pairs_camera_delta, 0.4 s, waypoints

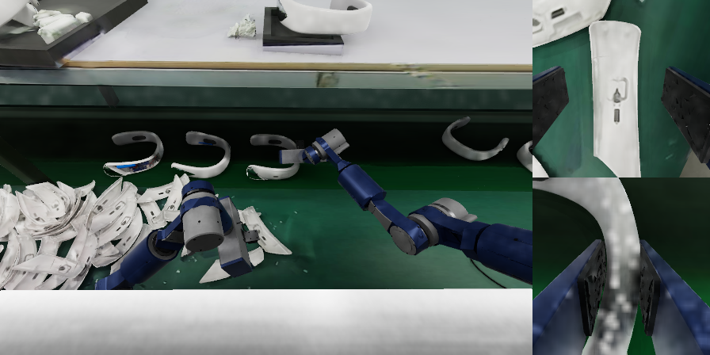R 122 -84 907, 0 -9 100, 100 -5 -1, 19. L -55 204 613, 18 58 79, 27 75 -61, 66. Base. Head 0 52. Camera 676, 0 -62 -78

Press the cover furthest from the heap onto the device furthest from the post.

R: position x=-2 y=+2 z=+4 rotation rx=+0.3 ry=+0.0 rz=-0.3 grip=-19 | L: position x=+1 y=-5 z=-1 rotation rx=+0.5 ry=+0.3 rz=-0.1 grip=+1 | base forward=+0 left=+0 turn_left=+0.0
